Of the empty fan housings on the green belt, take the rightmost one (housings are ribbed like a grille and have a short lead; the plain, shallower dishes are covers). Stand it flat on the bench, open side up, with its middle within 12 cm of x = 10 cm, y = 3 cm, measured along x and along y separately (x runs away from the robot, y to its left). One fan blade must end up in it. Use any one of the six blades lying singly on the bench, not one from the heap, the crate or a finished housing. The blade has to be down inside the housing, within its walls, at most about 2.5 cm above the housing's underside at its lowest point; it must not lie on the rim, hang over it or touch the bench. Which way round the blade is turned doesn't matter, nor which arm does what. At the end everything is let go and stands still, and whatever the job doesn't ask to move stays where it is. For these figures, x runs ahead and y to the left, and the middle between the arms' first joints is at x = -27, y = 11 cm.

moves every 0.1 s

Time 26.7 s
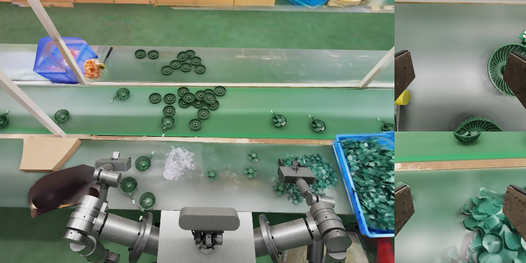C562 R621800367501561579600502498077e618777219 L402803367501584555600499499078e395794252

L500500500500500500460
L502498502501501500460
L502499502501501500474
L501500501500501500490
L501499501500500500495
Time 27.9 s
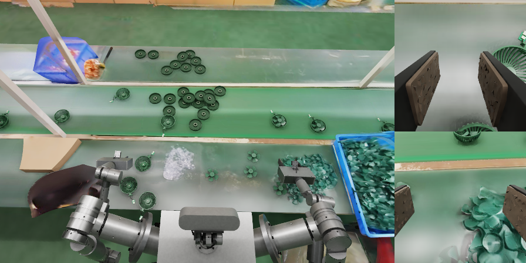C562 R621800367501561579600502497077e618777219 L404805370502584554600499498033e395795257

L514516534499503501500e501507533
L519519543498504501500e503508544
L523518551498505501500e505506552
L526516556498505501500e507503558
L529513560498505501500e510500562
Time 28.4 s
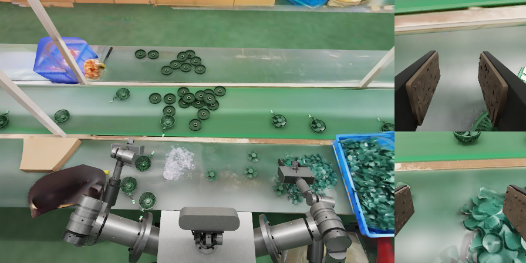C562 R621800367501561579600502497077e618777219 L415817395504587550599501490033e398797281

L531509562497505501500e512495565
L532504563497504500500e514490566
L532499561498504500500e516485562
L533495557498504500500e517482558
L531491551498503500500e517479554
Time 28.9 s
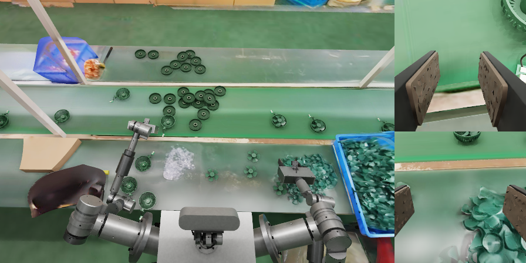C562 R621800367501561579600502497077e618777219 L432819426507590544598501482033e405791313

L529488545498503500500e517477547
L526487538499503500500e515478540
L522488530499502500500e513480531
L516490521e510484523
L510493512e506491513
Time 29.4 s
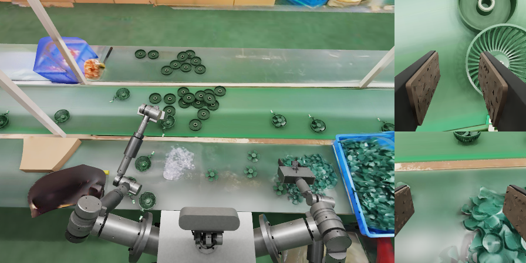C562 R621800367501561579600502497077e618777219 L442815441508591541598501478033e412782330

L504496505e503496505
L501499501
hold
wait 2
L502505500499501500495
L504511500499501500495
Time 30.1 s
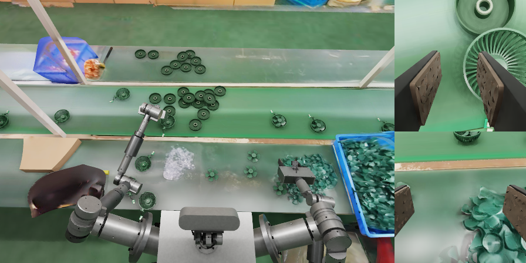C562 R621800367501561579600502497077e618777219 L443816442509591541598500478029e413781331

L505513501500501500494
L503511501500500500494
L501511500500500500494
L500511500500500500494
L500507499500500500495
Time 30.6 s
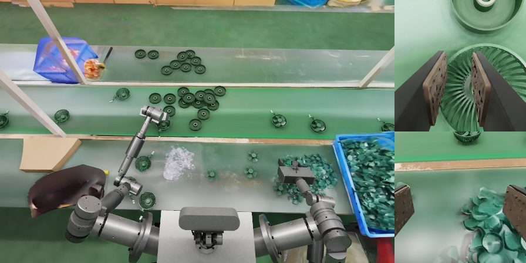C562 R621800367501561579600502497077e618777219 L444821443509591541598500478019e413782330

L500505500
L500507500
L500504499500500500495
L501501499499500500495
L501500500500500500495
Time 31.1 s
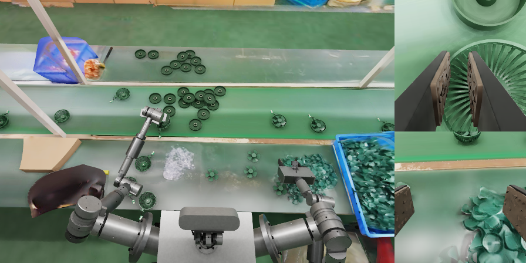C562 R621800367501561579600502497077e618777219 L444823443509591540598500478013e413782329

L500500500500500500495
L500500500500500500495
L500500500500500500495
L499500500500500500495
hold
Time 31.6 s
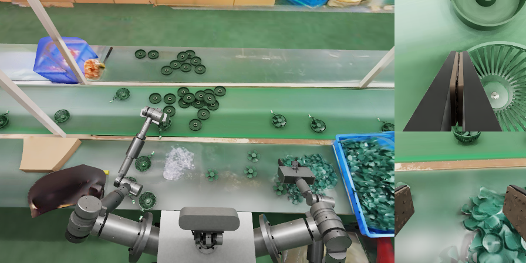C562 R621800367501561579600502497077e618777219 L444823443509591540598500478000e413782329

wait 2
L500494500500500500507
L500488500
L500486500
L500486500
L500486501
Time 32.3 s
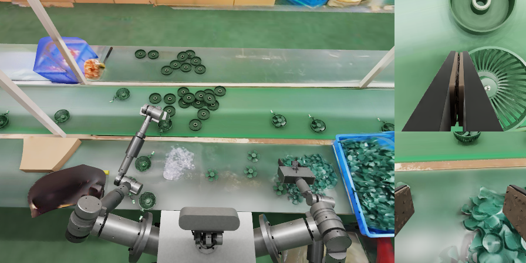C562 R621800367501561579600502497077e618777219 L445818442509591540597500477000e413781331

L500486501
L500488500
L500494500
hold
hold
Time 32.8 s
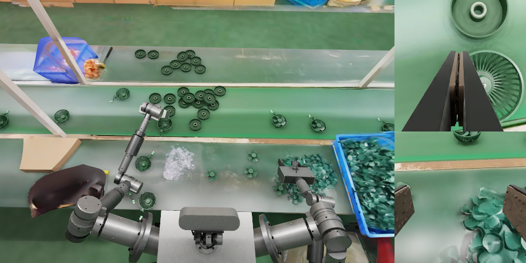C562 R621800367501561579600502497077e618777219 L445814442509591540597500477000e413780332

hold
L501499500500500500532
L500500500500500500532
L500500500500500500514
hold
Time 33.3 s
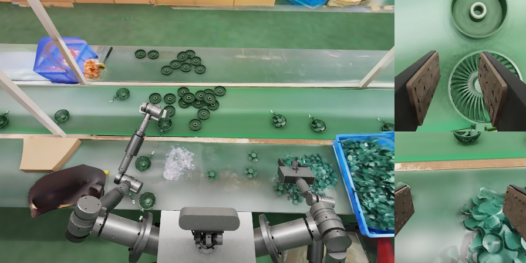C562 R621800367501561579600502497077e618777219 L445814442509591540597500477032e413780332

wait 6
L497503497500500500495
L495507495500500500495
L495508494500500500494
L495507494500500500495
L495506495
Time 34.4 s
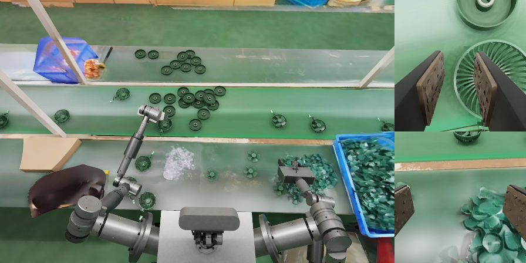C562 R621800367501561579600502497077e618777219 L442816440509591540598500478025e412782329

L496506496
L497505496
L497504496
L497504497
L497504497
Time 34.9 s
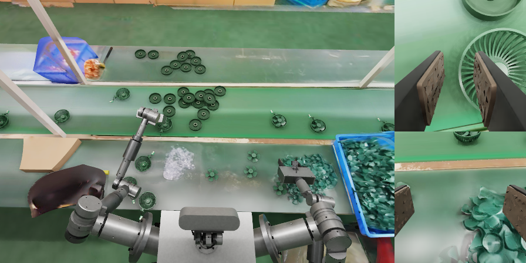C562 R621800367501561579600502497077e618777219 L440819438509591540598500478024e411784327

L498503497
L499503499500500500495
L500503500500500500495
L501503500500500500495
L500503500
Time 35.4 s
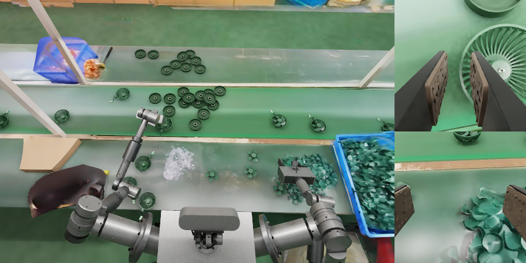C562 R621800367501561579600502497077e618777219 L440820438509591541598500478018e411785326

L500503500
L500503500
L500503500
L500503500
L500502500
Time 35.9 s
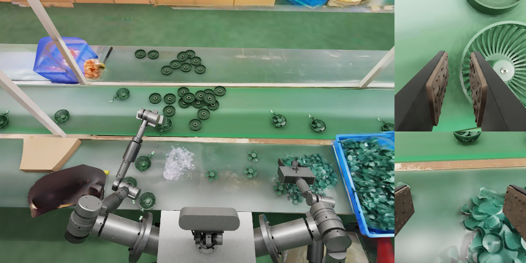C562 R621800367501561579600502497077e618777219 L440821438509591541598500478017e411785325

L500502500
L500503500
L500503500
L500503500
L500503500
